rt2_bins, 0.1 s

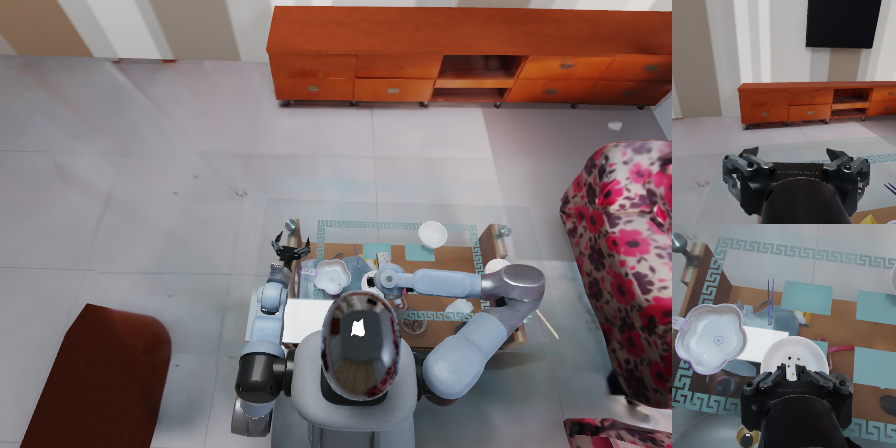R 374 -105 82, 30 5 -95, 16 -99 0, 15. L 537 205 147, 95 -16 -28, -16 -99 0, 103. Camera -97 42 1384, 48 1 -88, 3 -100 1

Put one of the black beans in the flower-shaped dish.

0 118 125 128 128 128 128 220 128 128 128 128 128 128 0
